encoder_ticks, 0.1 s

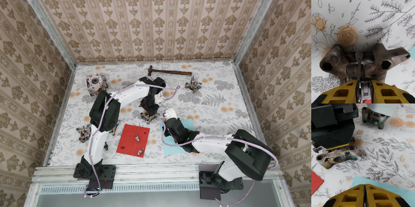R joints 55 85 30 17 21 17, 262 -37 89, 72 39 -57, 47 -88 -2, 0. L joints -36 125 101 -67 1 8, 330 56 56, -3 0 -100, -70 -71 2, 12. Camera -152 -30 946, 52 6 -85, 7 -100 -3
2679,3011,2394,2238,2291,2241,0,1636,3473,3192,1291,2055,2142,12

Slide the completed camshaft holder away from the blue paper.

2680,3011,2387,2236,2304,2243,0,1637,3444,3182,1280,2047,2130,12
